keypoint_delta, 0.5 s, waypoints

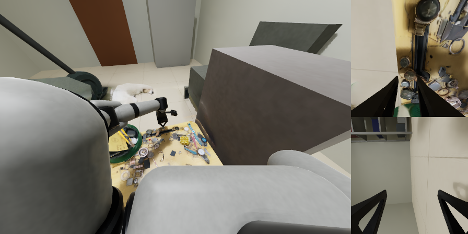R 512 751 -312, 1 11 -99, 1 99 11, 89. L -93 560 475, 0 100 -1, 28 -1 -96, 32. Base. Camera 629, 0 71 70, 100 -1 0

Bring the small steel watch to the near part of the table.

R500500500 L500554508501501498499500507 B500500500
